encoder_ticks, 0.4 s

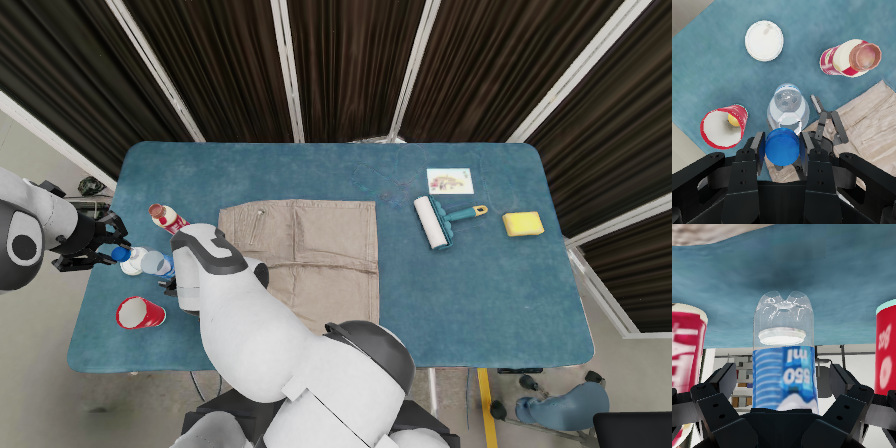R joints 49 50 10 -89 126 155 -14, 405 441 76, 11 88 -46, -99 13 0, 81. L joints 5 -15 22 -140 7 125 -80, 395 458 264, -1 -1 -100, 84 -54 0, 30. Camera 264 -6 884, 35 1 -94, 8 -100 2
2603,2616,2161,1034,3481,3811,1890,81,2102,1873,2302,457,2124,3467,1138,30

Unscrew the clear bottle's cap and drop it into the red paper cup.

2580,2551,2166,951,3493,3783,1864,85,2169,1765,2316,335,2187,3491,1179,0
